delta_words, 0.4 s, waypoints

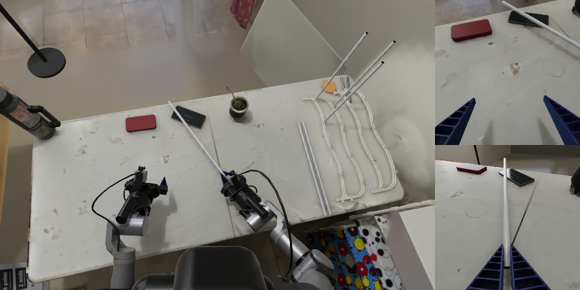R 88 1174 312, -54 42 73, 81 0 59, 11. L -219 1102 272, 11 62 78, 99 -4 -11, 103. Camera 1216, 5 93 36, 100 -5 0

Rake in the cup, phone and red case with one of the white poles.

R left 99 away 59 tipaway 0 close 11
